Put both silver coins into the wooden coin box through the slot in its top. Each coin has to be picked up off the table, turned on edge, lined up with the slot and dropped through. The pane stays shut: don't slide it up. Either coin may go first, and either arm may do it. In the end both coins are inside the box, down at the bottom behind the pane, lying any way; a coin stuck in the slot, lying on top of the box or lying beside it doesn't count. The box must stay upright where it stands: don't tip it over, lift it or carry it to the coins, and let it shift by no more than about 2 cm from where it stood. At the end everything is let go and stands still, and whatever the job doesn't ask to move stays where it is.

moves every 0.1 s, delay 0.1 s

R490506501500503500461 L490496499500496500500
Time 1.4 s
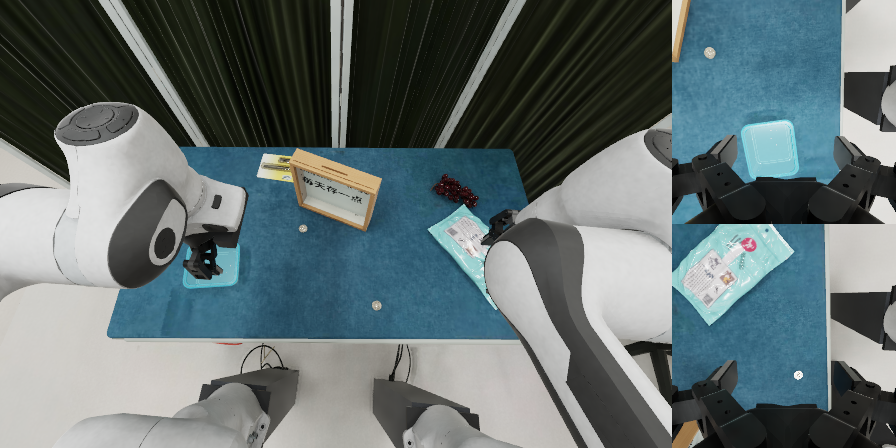C566 R572632287500600500491500400085e561550168 L448638297501600497492497400085e438549182

R479512502500507500461 L481491498500493500500
R466519505500511500465 L469487496500488500500
R456525507500513500473 L461484492500485500500
R452529508500514501483 L457482489499484501500
R461525506499511501492 L466485488499487501500
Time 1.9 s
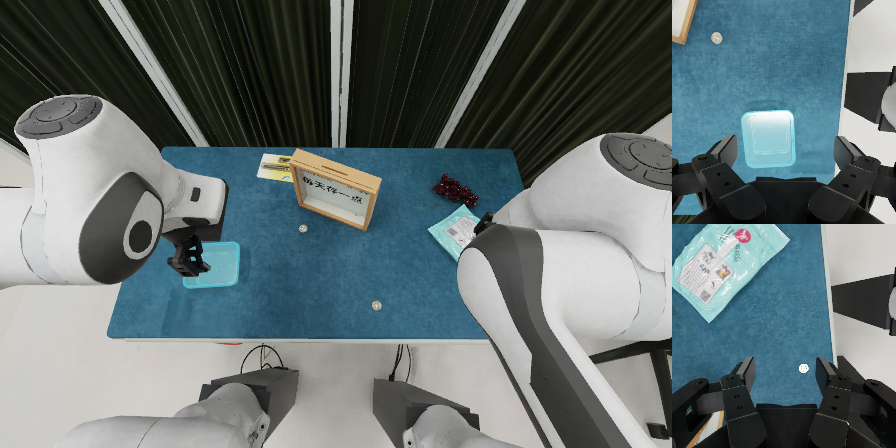C566 R562636288501600501480501402046e560549170 L438634298502600498504498400085e439550181

R462524507499512501500 L466486487499487501500
R461523509500513502500 L466487486499486501500
R455523511500515502500 L461486484498484501500
R462520509500512501500 L468488486498487501500
R461520510499512501500 L467489485498487501500
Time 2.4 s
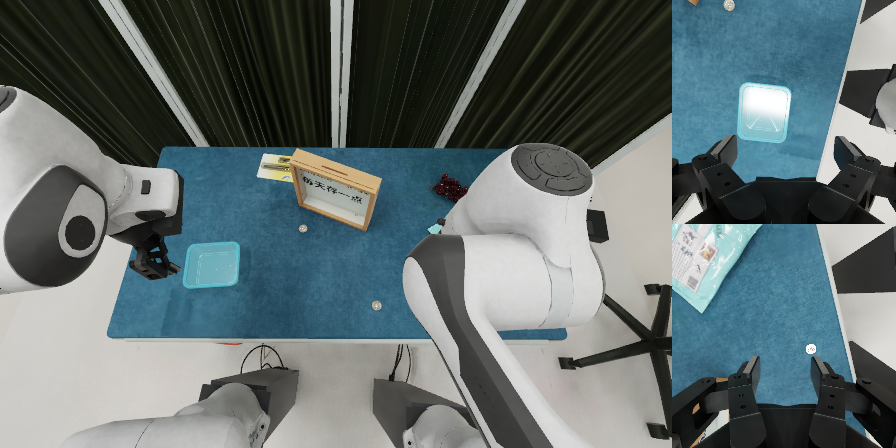C566 R549642291501600501467501406046e558547175 L426630295502600499520498402085e442551178

R458519512499513502500 L466490483498486501500
R453519515499514502500 L462490481498485500500
R460516514499512502500 L469491483499487500500
R458515516499512502500 L468492482499487500500
R456515518499513502500 L467492480499486501500
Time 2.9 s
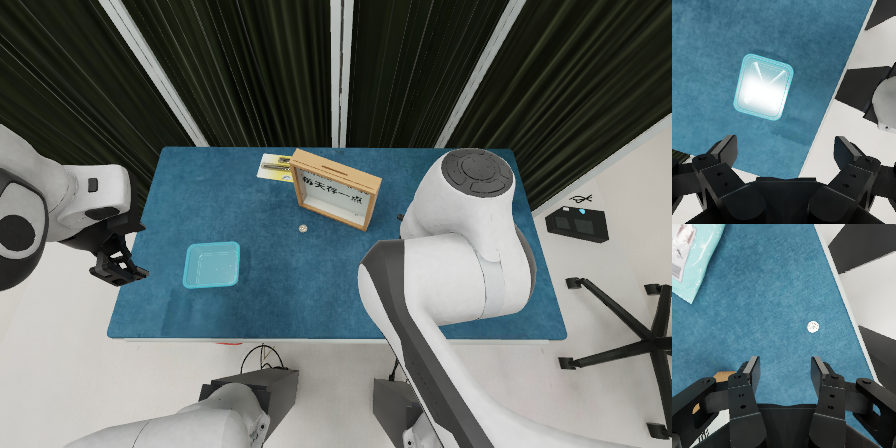C566 R536647295502600501454502411046e556545183 L414627292503600499535498406085e444552177

R451516520499514502500 L463493478498485501500
R459514516498512502500 L470494480498487500500
R458515518498512502500 L470495479498487500500
R458515520498514502500 L469496477498486500500
R455515524499515502500 L465496475498485500500
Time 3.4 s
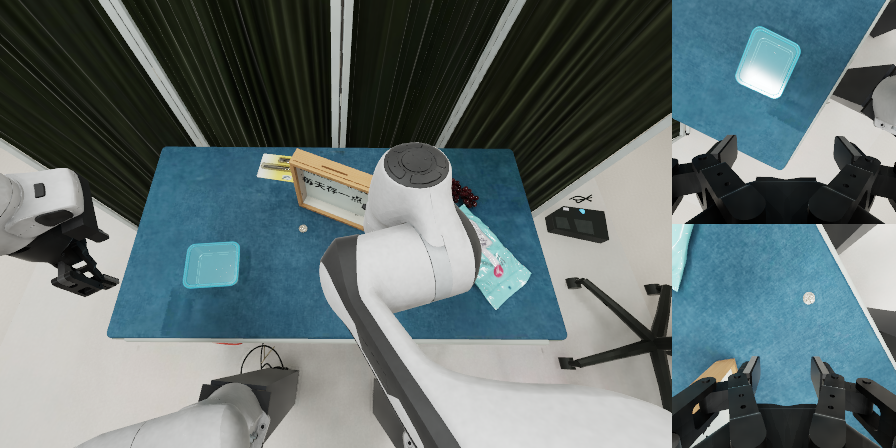C566 R522651300501600502442502419046e555543193 L401625287503600500549498413085e447552177

R463514521499512502500 L472497478498487500500
R464515523498512501500 L475498479498488500500
R464516526499512500500 L477499480498489500500
R460517529499514500500 L477500479498488500500
R465515525499511500500 L481500482498491500500
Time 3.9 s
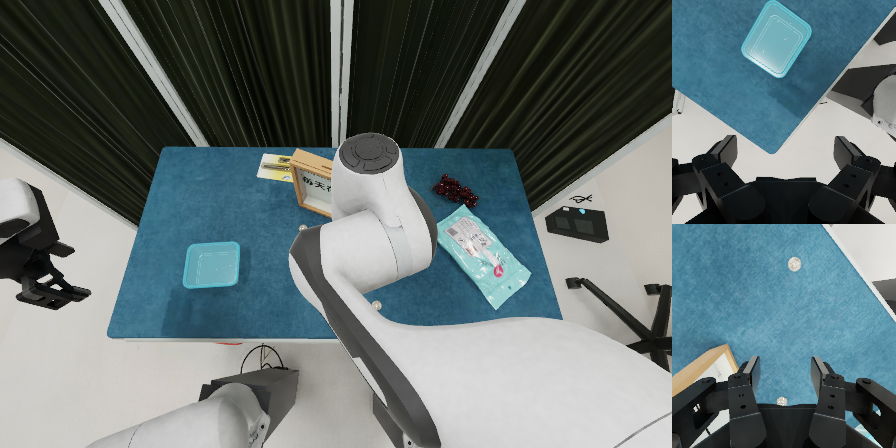C566 R509654306500600501430501429046e554542206 L391625281503600500561498421085e449552177

R464517526498511500500 L484500484498492500500
R464519528499512500500 L486500485498493500500
R460521531499514500500 L486500486498492500500
R466519526499511501500 L488501487498494500500
R465523527499512501500 L490501489498495500500
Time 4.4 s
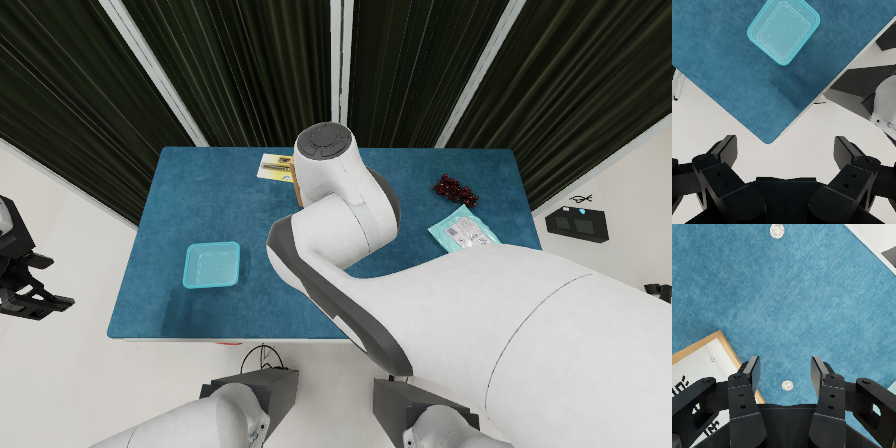C566 R497658314501600501420502440046e554544222 L386625277503600501568498426085e451553177

R465526529499513501500 L492501491498496500500
R462530531499514501500 L493501492498496500500
R467527525499511501500 L494501493498496500500
R470532526499511501500 L495500494498497500500
R473537527499512501500 L496500495498498500500
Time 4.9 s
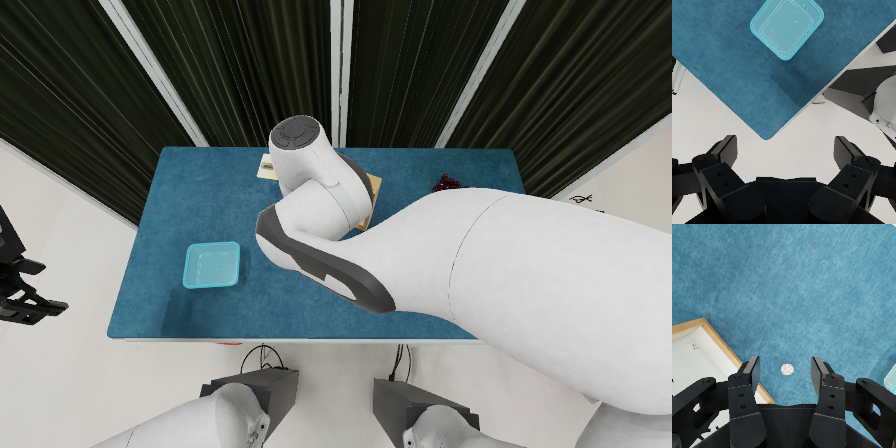C566 R487665322501600500413501451046e553550238 L384625275503600501570498429085e451553177

R473541530499514501500 L497500495
R477536525499511500500 L497501495
R480541524500511500500e479527534 L497501495
R483544523500511500500e475527530 L498501496
R485547522501511500500 L499500497
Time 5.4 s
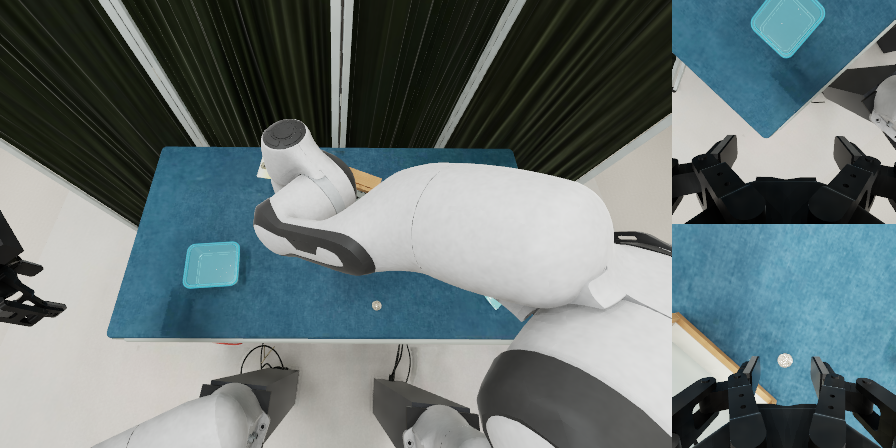C566 R482677330500600500407500464046e550558250 L383625275503600500571498429085e451553177

R487541517500509500500
R489538514500506500500
R492533514500504500500e478519513
R494529513e477516508
R494525510
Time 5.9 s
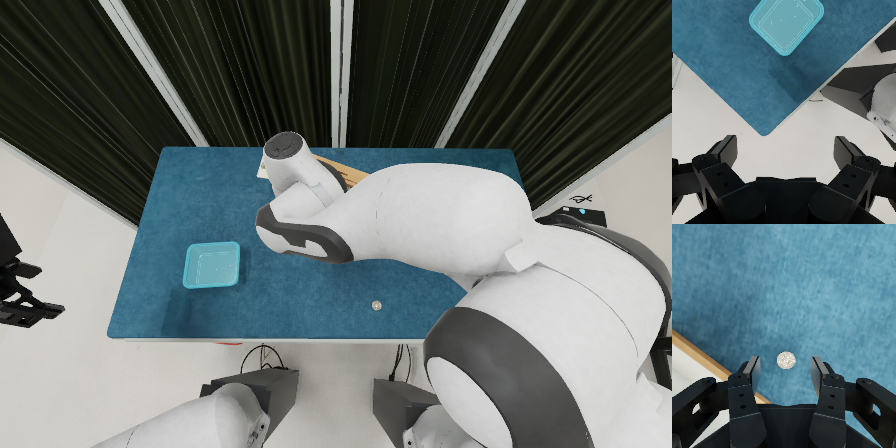C566 R480690334501600499404501472046e544564257 L383625274503600499571497430085e451552178

R493521507
R493516505
R495515506e483508500
R496514506e481508499
R495515505
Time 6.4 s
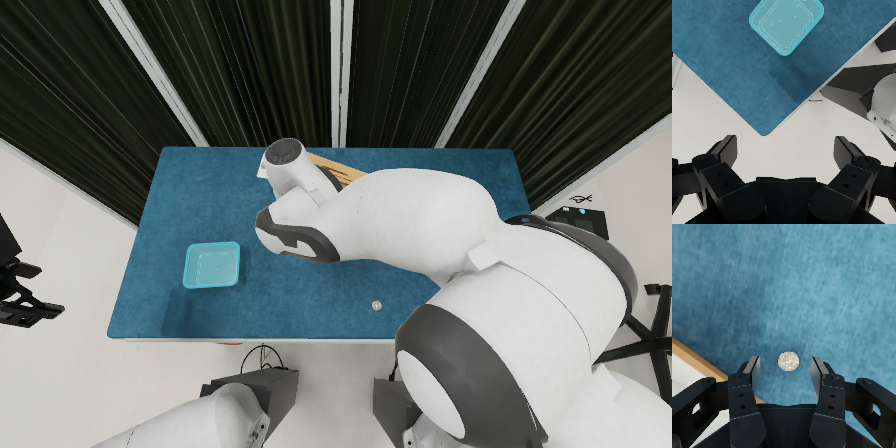C566 R480694336501600500404501473046e539567257 L383625274503600499571497430085e451552178

R494515504
R495516504
R496514504e487508501
R497511504e489507501
R496509504
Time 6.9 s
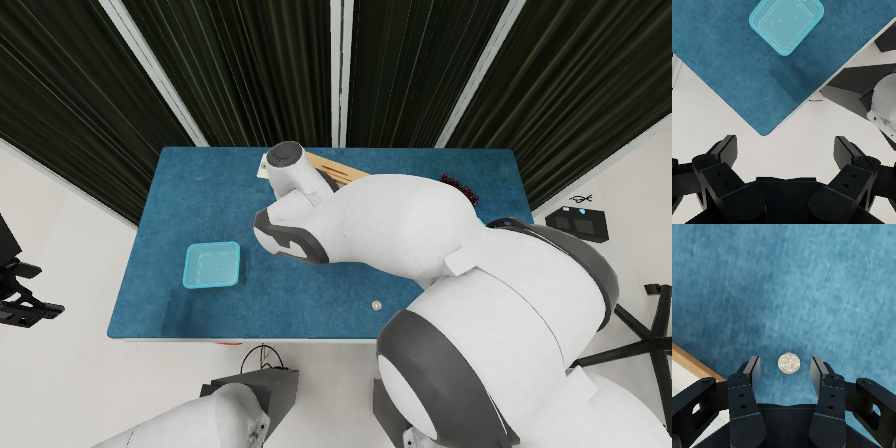C566 R480697336501600499404501473046e536568257 L383625274503600499571497430085e451552178

R495507503
R495506503
R496506503
R497506502
R498505502
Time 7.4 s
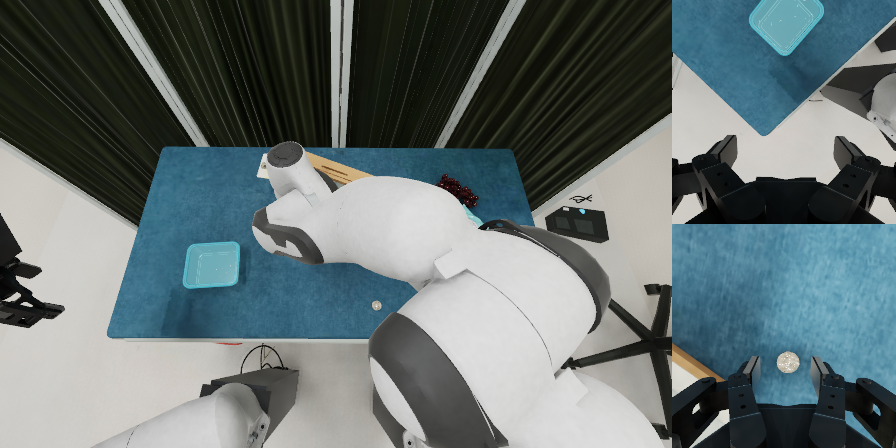C566 R479698337501600500404500472046e535568257 L383625274503600499571497430085e451552178

R498503501
hold
hold
hold
hold
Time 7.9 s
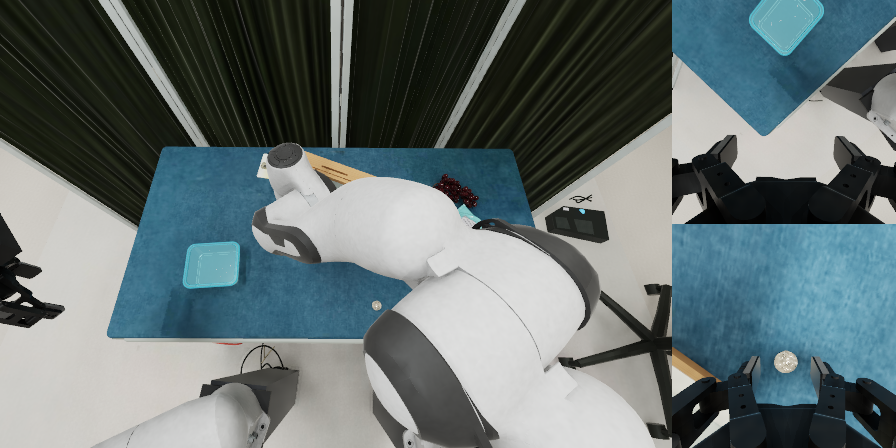C566 R478699337500600499404500472046e533570257 L383625274503600499571497430085e451552178

hold
R501499498
R501499498
R501499498
R501499499
R501499498
R501499498
R501499499
R501499498
R501499498
R501499499
R501499499
R500505499
R499511500
R499511500
R499515502e488508500
R498516503e485509500
R497517504
R496516504
R496515505
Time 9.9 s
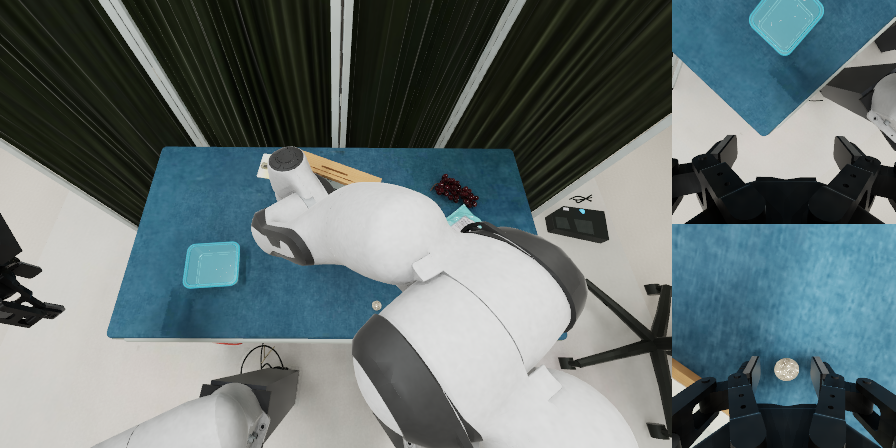C566 R479702336501600499404500473046e531571257 L383625274503600499571497430085e451552178

R497513506
R498511506e488508500
R497510507e487508499
R497509506
R496509506
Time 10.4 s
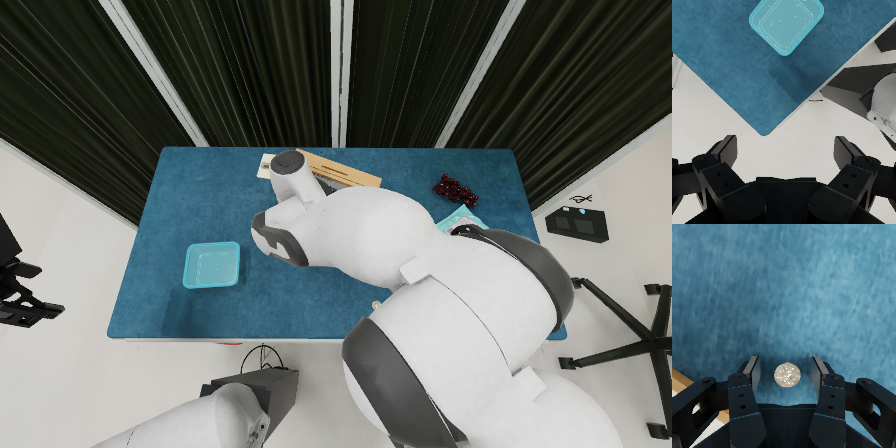C566 R479704336501600498404500473046e529572257 L383625274503600499571497430085e451552178

R496509506
R497509507
R497509507
R497509507e490508500
R496508506e490508500
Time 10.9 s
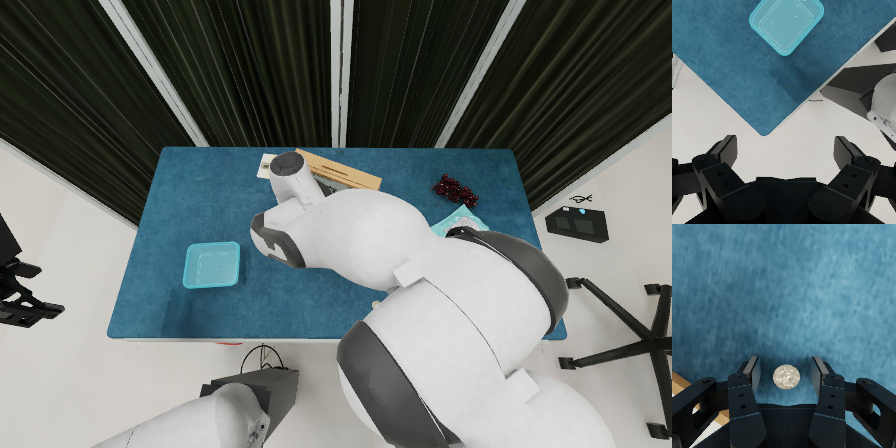C566 R479705336500600498404500473046e528572256 L383625274503600499571497430085e451552177

R496507506
R495507506
R496507507
R497506506
R498505505
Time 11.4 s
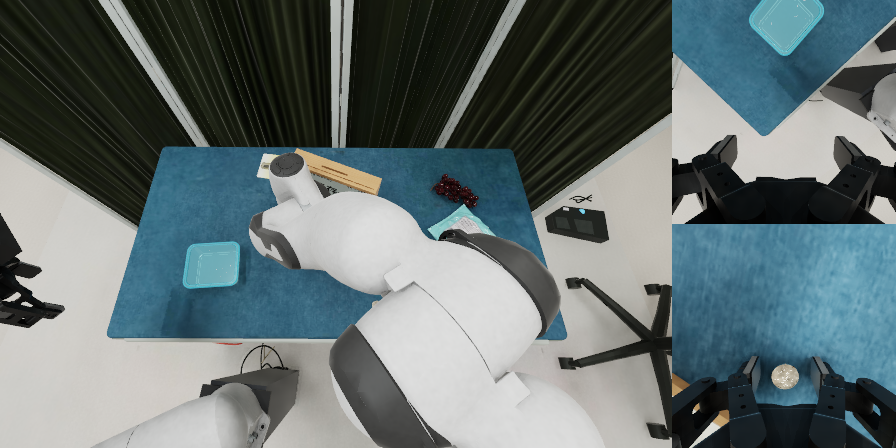C566 R478706336500600499404500472046e526573256 L383625274503600499571497430085e451552177

R498505504
R499505503
R499505503
R499505503
R499502503
R499498503
R499498503501500500494
R500498502500500500494
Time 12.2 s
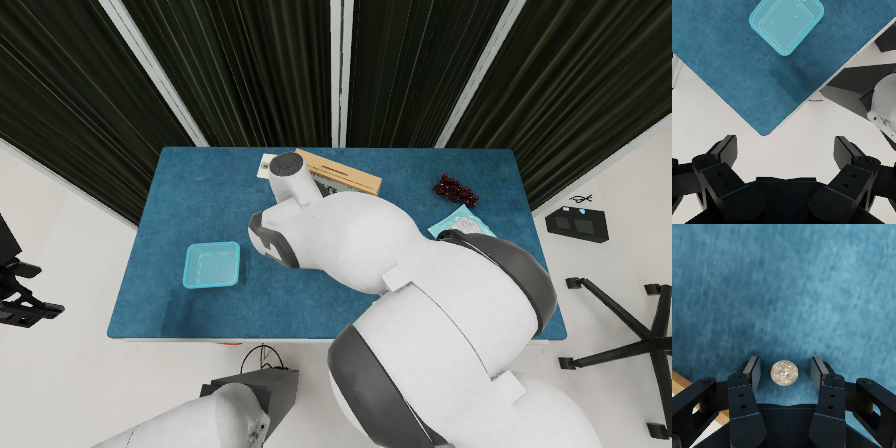C566 R478706337500600500404500472045e526573256 L383625274503600499571497430085e451552177

R500498500500500500489
R500499499500500500493e495500496
R500500498500500500489e494500495
R500501497500500500494
R499501497500499500469
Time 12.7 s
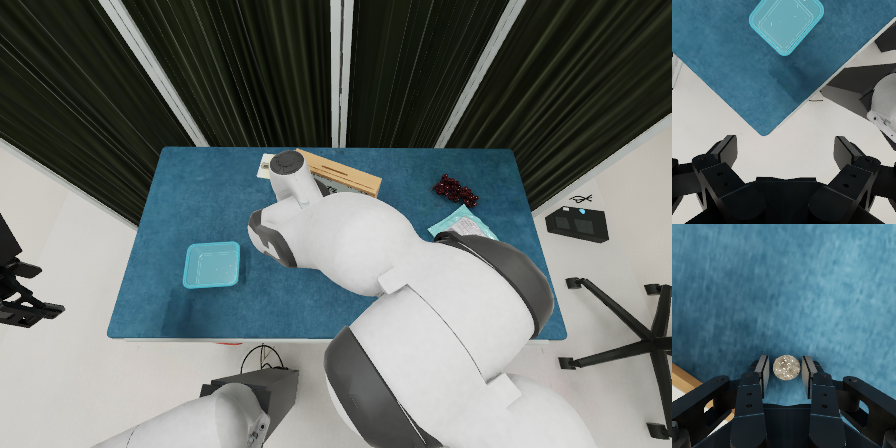C566 R478705338500600500404500472027e525573255 L383625274503600499571497430085e451552177

R500501497499500500473
R501501497499500500476
R502501498499500500476
R502501498499500500476
R502501498
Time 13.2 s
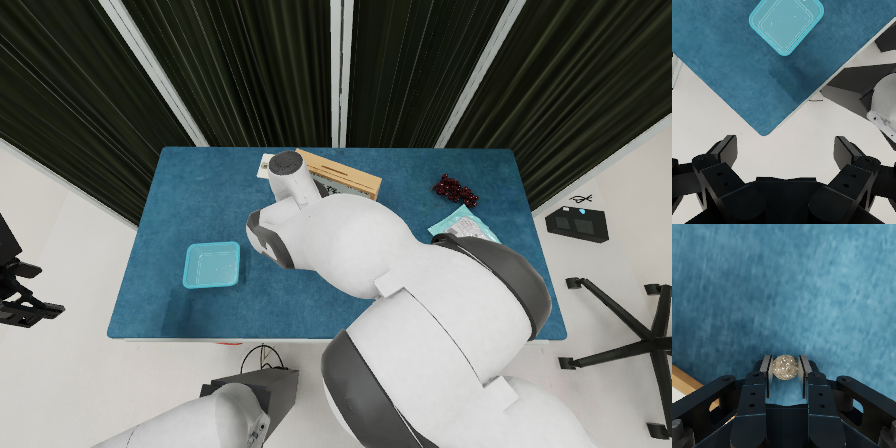C566 R477705338500600500404500472024e524573254 L383625274503600499571497430085e451552177

R502501498
R502501498
R502501498
R502501498
R502501498
R502501498
R502501498
R502501498
R502501498
R502501498
R502501498
R501491495499499498490
R500481493499498497490
R501473491498494490490
R502465490497489484490
R503459492497486478490
R504457494497485476490
R506457497497485475490
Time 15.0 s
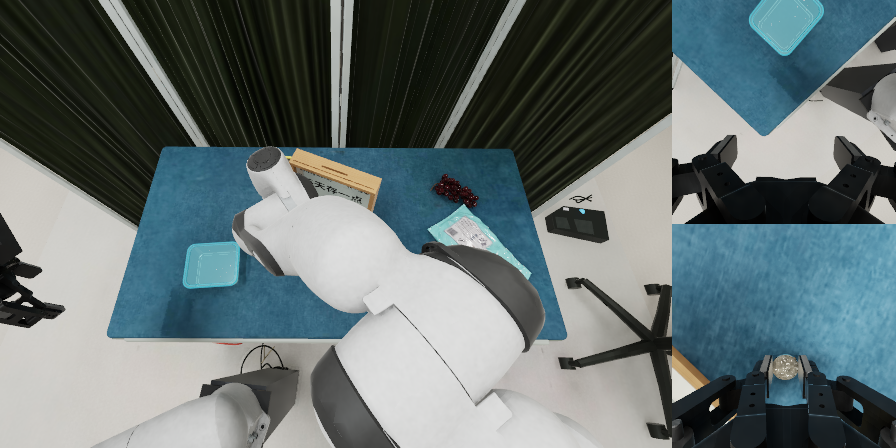C566 R476698334516599496410513458024e520573251 L383625274503600499571497430085e451552177

R508459499498486475490e482506487
R510462502498485474490e480510490
R510464504498484474490
R509467506498483474490
R509467507498483474490
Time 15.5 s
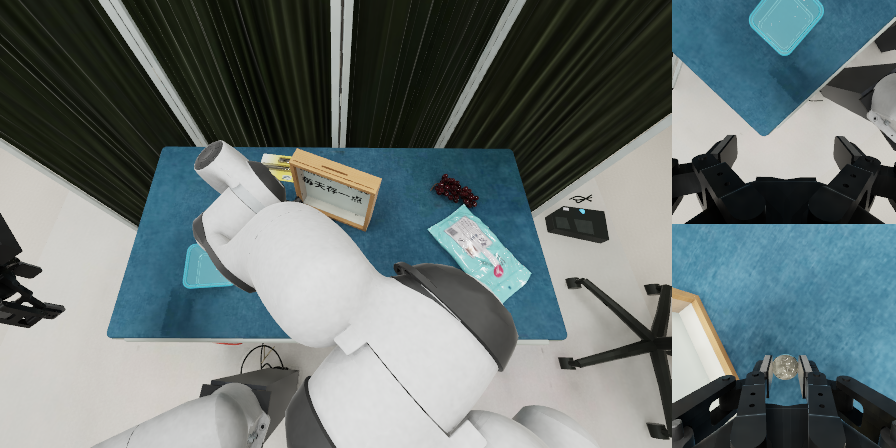C566 R476686329542590496427532440024e514574246 L383625274503600499571497430085e451552177

R510466509498483474490
R511464509497483474490
R511463510497483475490
R511462510498482475490
R511461511498482475490
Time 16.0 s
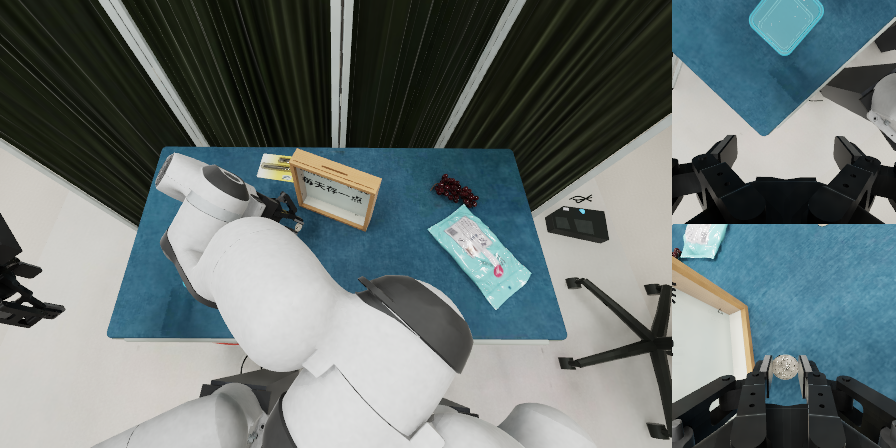C566 R477677328565576503454543423024e508579244 L383625274503600499571497430085e451552177

R511460510498482475490
R511459510498482476490
R512458510498481476490
R513457510498481477490
R514457510498481477490
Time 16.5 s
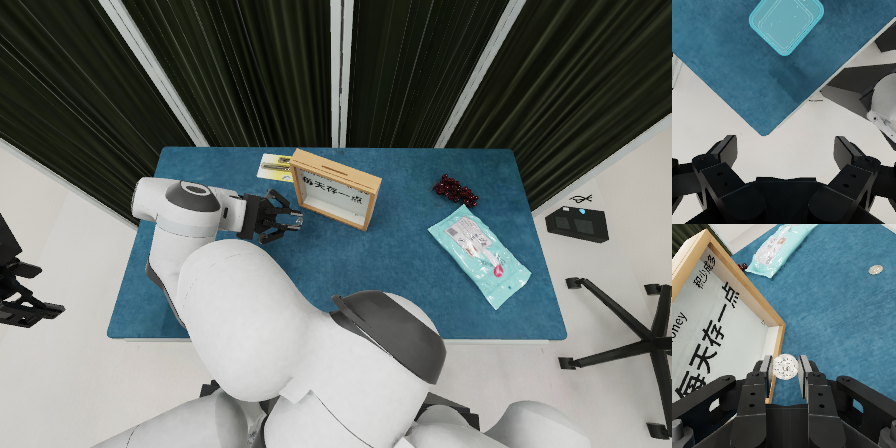C566 R478667328580558517487545412024e504581240 L383625274503600499571497430085e451552177

R515457509498481477490
R518457508498480477490
R519455507498480478490
R521453505498479479490
R522452505498479481490
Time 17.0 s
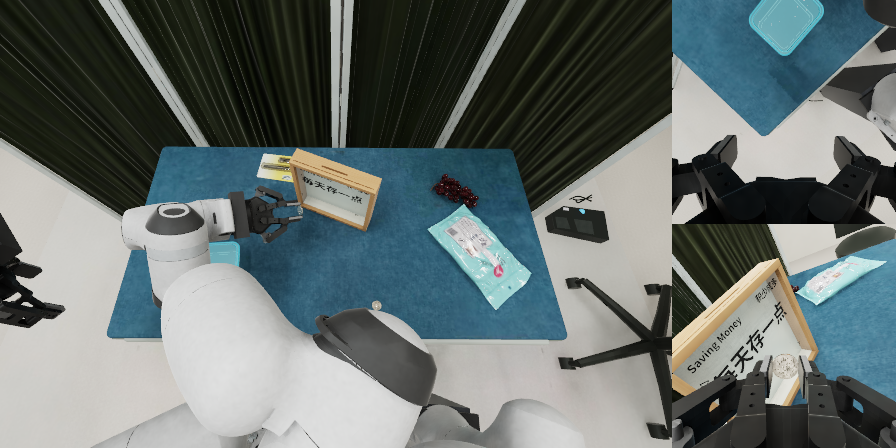C566 R480658331586537536521538410024e503579235 L383625274503600499571497430085e451552177

R522453505498478482490
R522455506498477483490
R523457507498476484490
R524459508498475485490
R524461508498474485490
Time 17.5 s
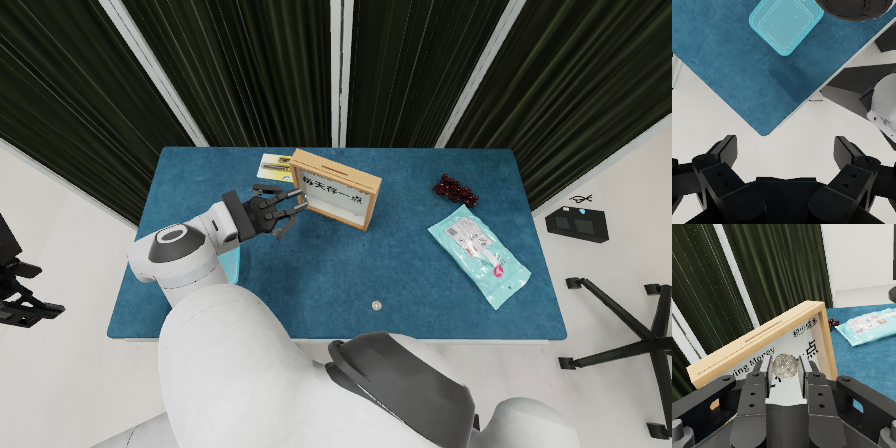C566 R483646333580521557552525418024e508570229 L383625274503600499571497430085e451552177

R525463509499474486490
R525464509499473486490
R526467510500473486490
R526470510500473487490
R526475511500473487490
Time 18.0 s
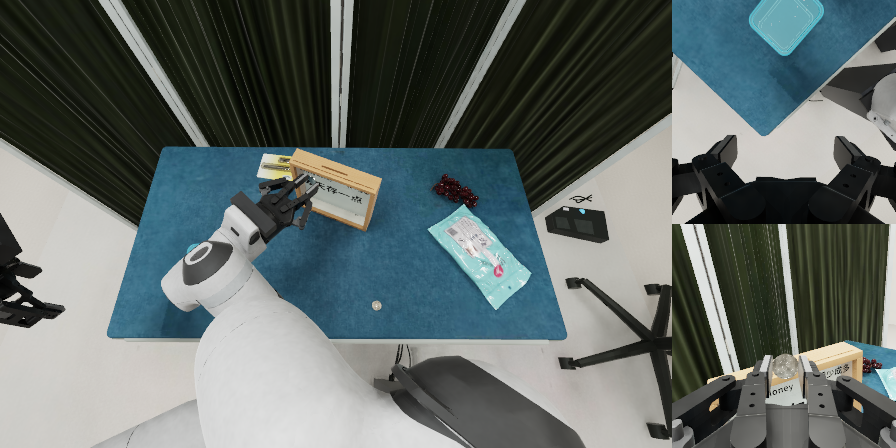C566 R490637338562507578578510438024e519559224 L383625274503600499571497430085e451552177

R526479512501473487490
R523489511501479491490
R520496509501486495490
R515500507501490499490
R509500507502492501490
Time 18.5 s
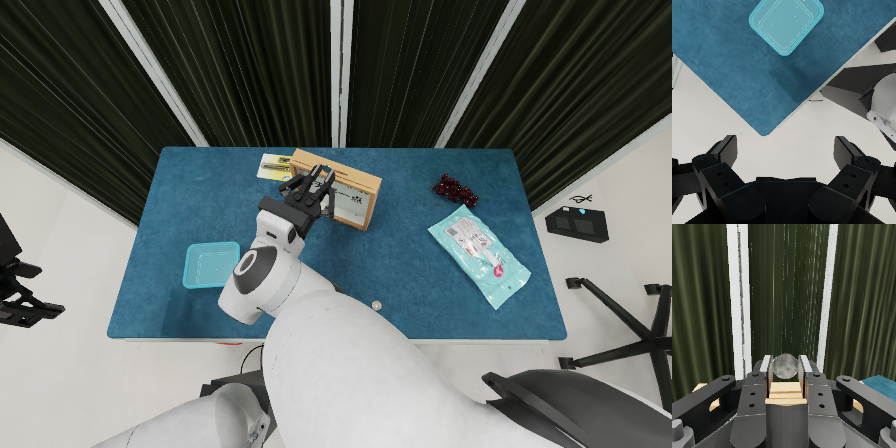C566 R498637343545501589589497455024e528553223 L383625274503600499571497430085e451552177

R506498506503494503490
R504497505503495504490
R502498505503496504490
R501499505503496504490
R501501506504496504490
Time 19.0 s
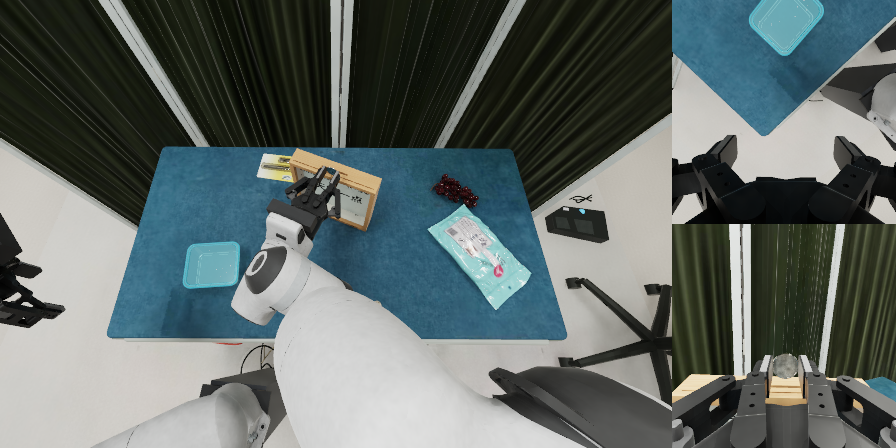C566 R499639343543502590590496457024e529553224 L383625274503600499571497430085e451552177

R501502506504496503490
R500500506504496503490
R499498506504496503490
R499495506504497503490
R499494506504497504490
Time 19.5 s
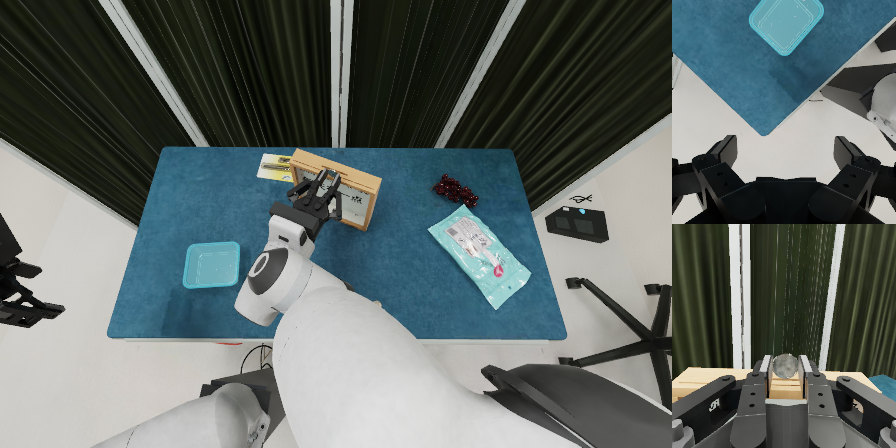C566 R500641343543502590590495457024e528553224 L383625274503600499571497430085e451552177

R499493506504497504490
R499493506504497504490
R499494505503497503490
R499495503502498502490
R499497501
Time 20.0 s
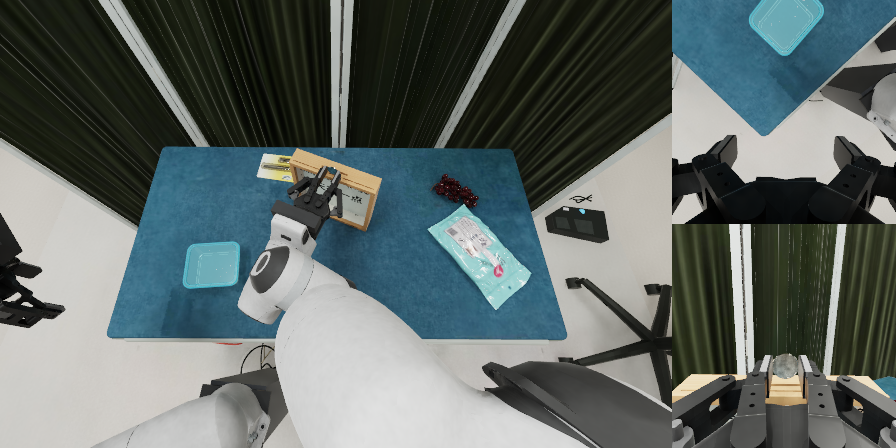C566 R500640345541500591591499459024e528553225 L383625274503600499571497430085e451552177

R499498499
R499498498
R499498498
R500498498
R501498499
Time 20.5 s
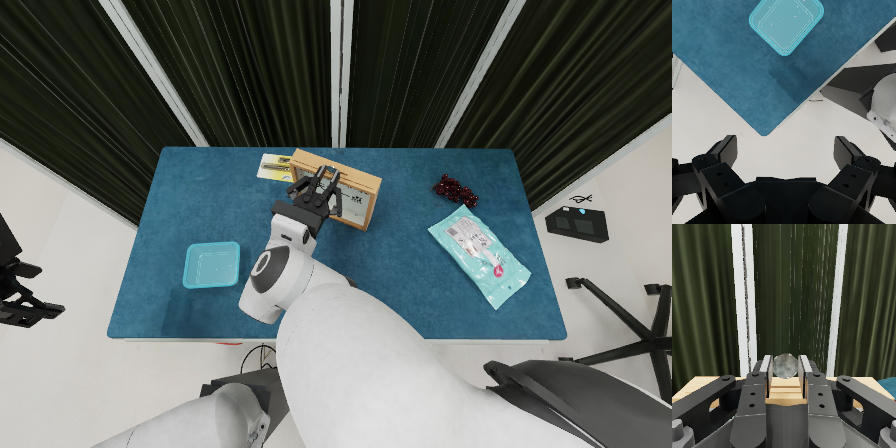C566 R499640345540500592592500460024e528553225 L383625274503600499571497430085e451552177

R502499499
R504502504
R506504509
R505504509
R504506510
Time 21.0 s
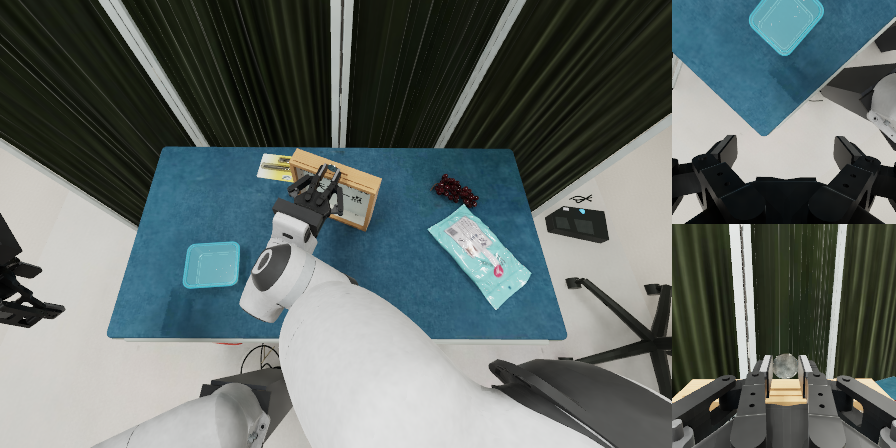C566 R500640346540500592592500460024e529553225 L383625274503600499571497430085e451552177

R502507510
R500508510
R499508509
R498510509
R498512510
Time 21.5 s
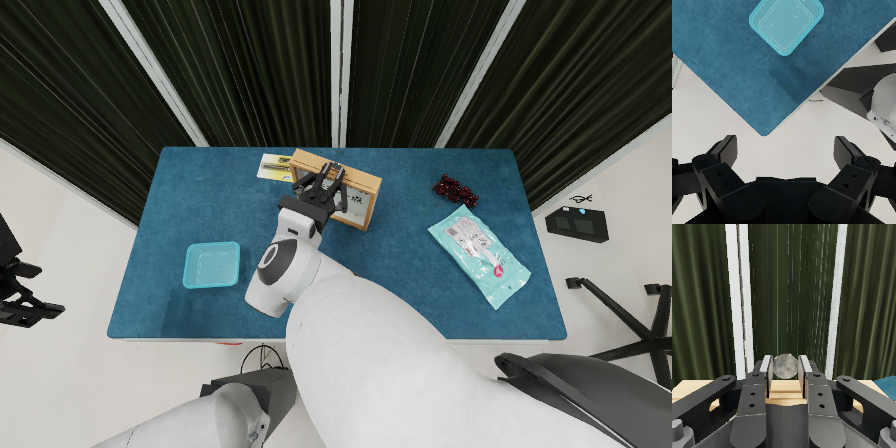C566 R502641348540501592592500460024e529553226 L383625274503600499571497430085e451552177

R497512509
R496511508
R495509508
R495507508
R495505508
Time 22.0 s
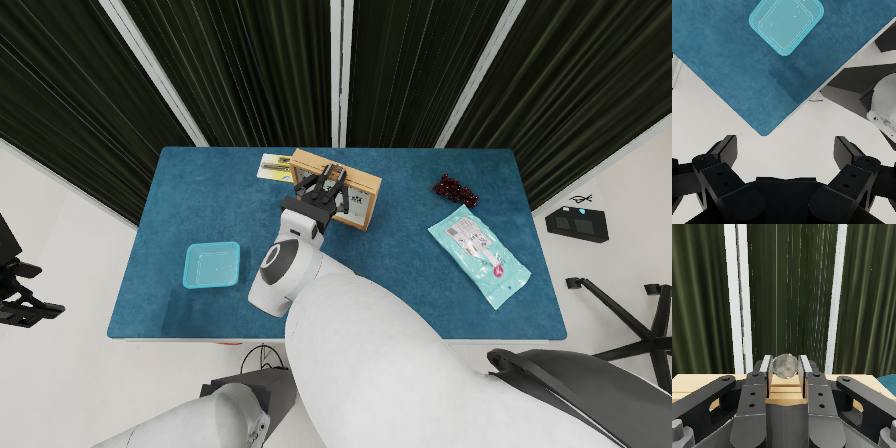C566 R503643348540502592592500460024e528554227 L383625274503600499571497430085e451552177

R495505508
R495504508
R495504507
R497503506
R498502504
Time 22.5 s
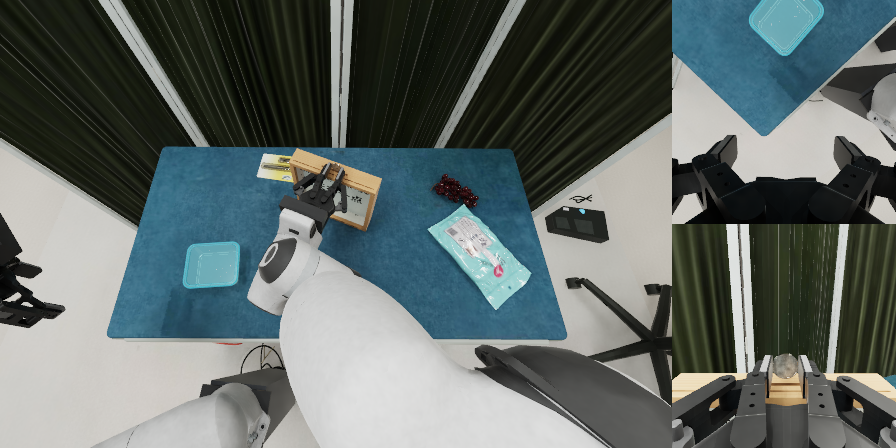C566 R502644350540500592592500460024e526555228 L383625274503600499571497430085e451552177

hold
hold
R500498498
R501498497
R501499497
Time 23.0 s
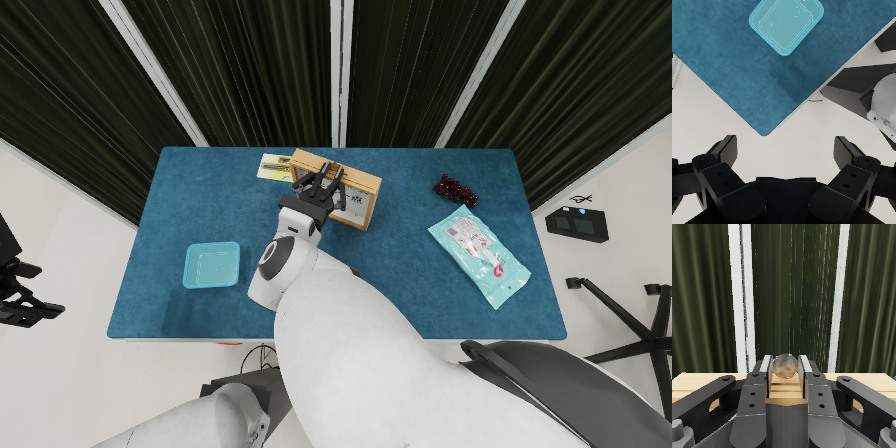C566 R501644351540499592592500460024e525556228 L383625274503600499571497430085e451552177

R501499497
R501500497
R501501497
R501503498
R502504498
R502505498
R502506498
R502505498
R502505498
R502505498
R502504498
R502504498
R502504499
